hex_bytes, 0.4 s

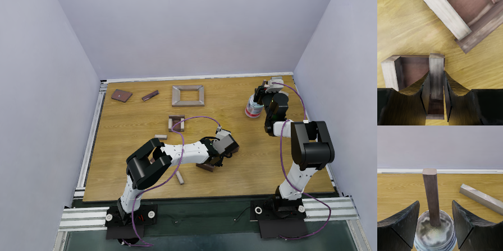R 325 793 697, -7 1 100, 100 0 7, 46. L 97 939 404, 18 86 48, 93 2 -38, 17. Camera 970, -2 85 53, 100 2 0

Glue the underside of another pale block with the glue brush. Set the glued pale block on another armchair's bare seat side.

8578057AE8027FF7FD7057FA7FF805800800800FFF
